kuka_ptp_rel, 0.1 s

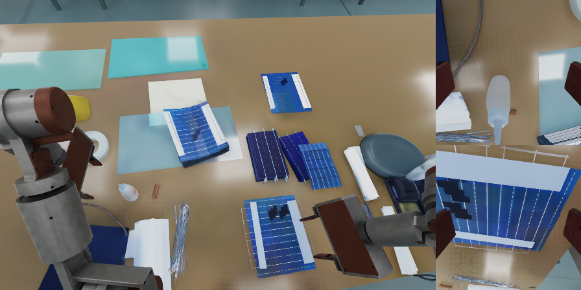R joints 131 -77 -122 -105 51 119 131, 325 -159 94, 0 25 -97, -98 -21 -5, 84. L joints -120 -106 86 -103 23 130 -78, 482 424 129, 2 2 -100, 100 -2 2, 84. Camera 311 125 676, 44 -6 -89, -4 -100 5

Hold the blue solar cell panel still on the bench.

R: PTP_REL {A1 0.45, A2 -0.63, A3 -1.04, A4 0.45, A5 0.16, A6 -0.39, A7 3.03}
